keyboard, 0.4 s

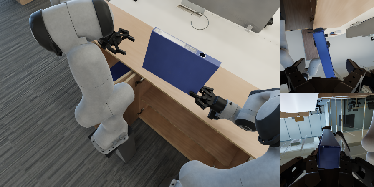R 273 710 423, -85 -12 52, -51 -10 -86, 37. L -58 622 643, 88 17 -44, 47 -15 87, 85. Camera 1278, 0 87 50, 100 0 0

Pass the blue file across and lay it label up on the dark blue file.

R> d3 r1 w2 i4 l2 x37 L> d20 r10 s15 k4 e2 j1
